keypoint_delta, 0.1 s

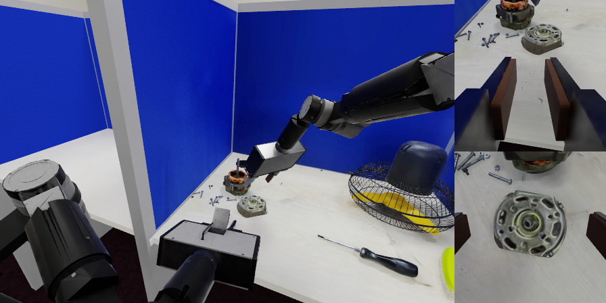R 104 358 565, -24 88 42, 88 1 47, 74. L 10 333 354, 22 41 89, 97 1 -24, 17. Base. Camera 472, 1 42 91, 100 -3 0

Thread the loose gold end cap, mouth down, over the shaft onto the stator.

R500497490507506499510504493 L500500500495500501504500499 B500500500
